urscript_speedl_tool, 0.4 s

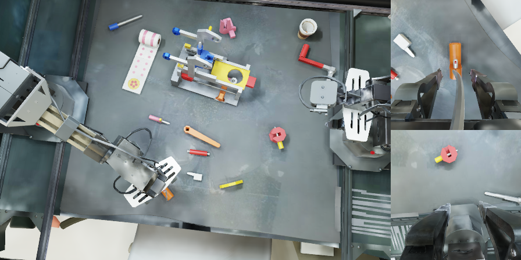R 323 699 168, -18 98 3, 14 0 99, 37. L -95 864 3, 0 100 -3, -77 -2 -64, 44. Camera 919, 1 98 19, 100 -1 0

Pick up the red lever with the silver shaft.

speedl(in_tool([-0.031, 0.092, 0.064, -0.01, -0.19, 0.10]), a=5) # right
rq_move(99) # right
speedl(in_tool([-0.031, 0.000, -0.033, 0.05, -0.01, 0.33]), a=5) # left
rq_move(69) # left
